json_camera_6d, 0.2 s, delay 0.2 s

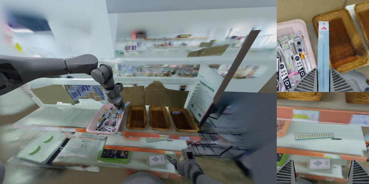R 275 471 584, 0 32 95, 100 -3 1, 119. L -135 137 630, 12 69 71, 94 16 -31, 24. Base. Camera 676, -1 -85 -52
{"right": {"position": [0.275, 0.471, 0.584], "rotation": [-0.031, -0.947, 0.321, 1.000, -0.029, 0.013], "gripper": 0.119}, "left": {"position": [-0.135, 0.137, 0.630], "rotation": [0.329, -0.702, 0.632, 0.937, 0.158, -0.312], "gripper": 0.024}, "base": [0.000, 0.000, 0.000]}

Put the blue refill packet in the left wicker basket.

{"right": {"position": [0.275, 0.471, 0.584], "rotation": [-0.032, -0.946, 0.321, 0.999, -0.029, 0.012], "gripper": 0.119}, "left": {"position": [-0.086, 0.199, 0.697], "rotation": [0.251, -0.704, 0.664, 0.964, 0.116, -0.241], "gripper": 0.019}, "base": [0.000, 0.000, 0.000]}
